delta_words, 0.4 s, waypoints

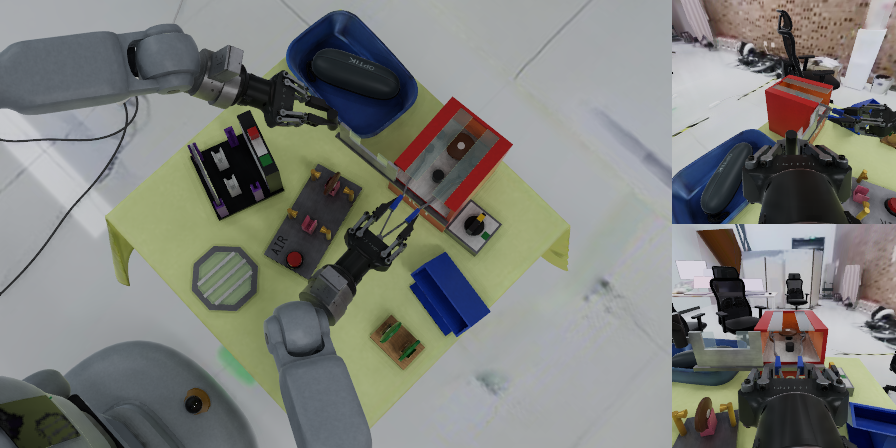R 118 1331 324, 62 29 73, 76 1 -65, 44. L -7 1268 468, 84 53 -10, -12 0 -99, 19. Camera 1448, 0 98 22, 100 0 0

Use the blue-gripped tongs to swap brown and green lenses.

R right 11 up 1 away 11 tipaway 0 close 2 L right 0 ccw 1 close 6
